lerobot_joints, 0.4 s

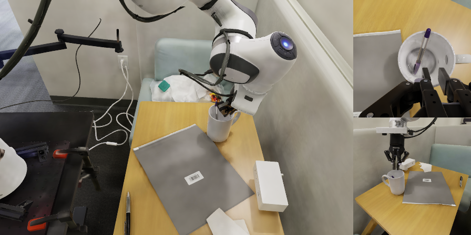R joints 22 45 -15 -89 41 125 55, 653 198 146, -13 38 -92, 95 32 0, 19. Camera 435 -380 713, 5 70 -71, 100 -8 0
{"j1.pos": 21.8, "j2.pos": 44.9, "j3.pos": -14.7, "j4.pos": -89.4, "j5.pos": 40.5, "j6.pos": 125.1, "j7.pos": 54.9, "grip.pos": 21}

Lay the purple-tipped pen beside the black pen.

{"j1.pos": 22.1, "j2.pos": 43.4, "j3.pos": -14.5, "j4.pos": -89.8, "j5.pos": 41.8, "j6.pos": 123.0, "j7.pos": 55.3, "grip.pos": 22}
